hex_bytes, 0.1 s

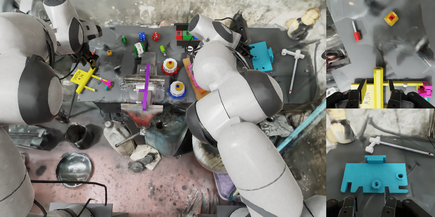R 399 861 645, 81 58 5, 4 2 -100, 41. L -324 862 577, 1 100 0, 92 0 -39, 41. Camera 922, 1 92 39, 100 -1 0

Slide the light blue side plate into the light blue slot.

8008008007FD8067FD8B180080080080080080089F
